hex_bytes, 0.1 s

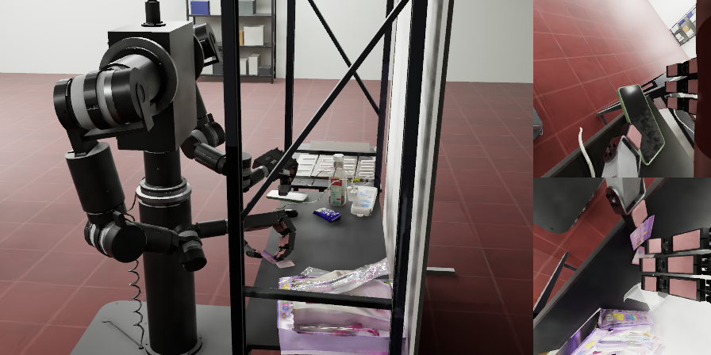R 12 907 1742, 29 73 62, 92 -5 -38, 40, tips -23 93 158, -26 133 160, -38 153 136, -35 173 110. L 58 871 2266, 78 60 15, 20 -1 -98, 93, tips -28 -95 160, 10 -193 196, 2 -216 170, 2 -234 140. Camera 925, 0 34 94, 100 0 0

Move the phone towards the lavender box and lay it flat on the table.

7F8803806800800800A9880C8057FA80D7FD7FD8008008008008008008008008008008008003E9800800800800800800800800800800800800
